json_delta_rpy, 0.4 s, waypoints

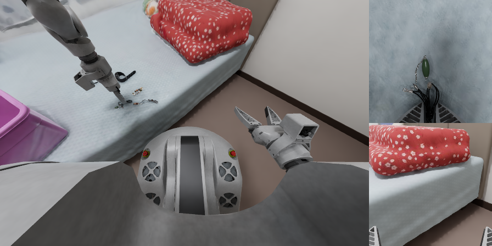R 287 -258 121, 94 0 -34, 0 -100 1, 119. L 420 374 14, 0 0 -100, 80 59 0, 10. Base. Head 0 62. Camera 35 25 482, 46 0 -89, 0 -100 0

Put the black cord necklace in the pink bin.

{"right": {"position": {"x": 0.0, "y": 0.0, "z": -0.1}}, "left": {"position": {"x": -3.2, "y": -1.0, "z": 31.5}, "rotation": {"roll": -0.1, "pitch": 0.1, "yaw": 0.6}, "grip": 0.00}, "head": {"pan": 0.0, "tilt": -0.1}}
